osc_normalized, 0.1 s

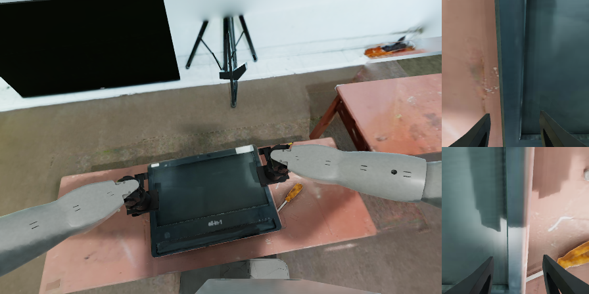R 446 -118 94, 2 0 -100, 21 -98 1, 46. L 345 321 91, 0 -2 -100, 21 -98 2, 46. Base. Camera 162 62 898, 47 0 -88, 0 -100 0

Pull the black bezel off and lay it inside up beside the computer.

[-0.041, 0.002, -0.056, 0.001, 0.021, 0.002, -0.01, 0.001, -0.003, -0.032, 0.000, 0.000, 0.000, 0.00, 0.000, 0.000, 0.000]
